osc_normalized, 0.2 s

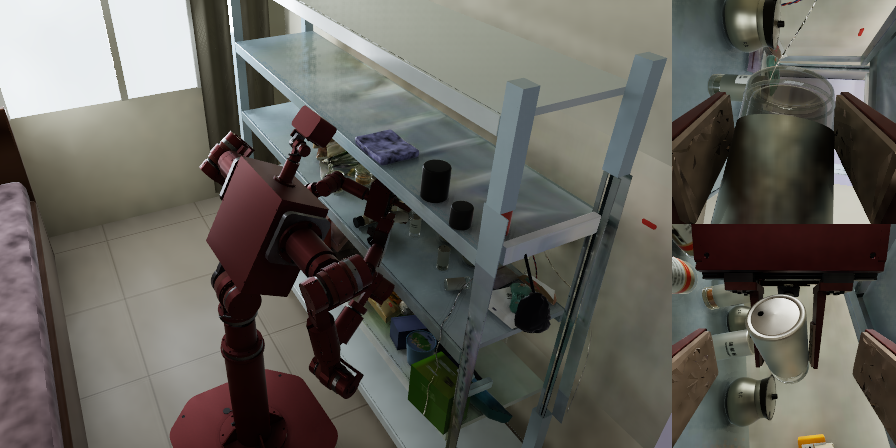R 529 -49 142, 75 66 0, 12 -14 98, 62. L 616 -23 137, 46 -87 -19, 9 -16 98, 42. Base. Camera -421 -1361 1245, 41 72 -56, 87 -50 0

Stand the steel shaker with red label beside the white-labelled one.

[0.000, -0.001, -0.002, 0.000, 0.000, 0.000, -0.69, 0.001, 0.004, -0.004, -0.023, 0.028, 0.004, 0.28, 0.000, 0.000, 0.000]
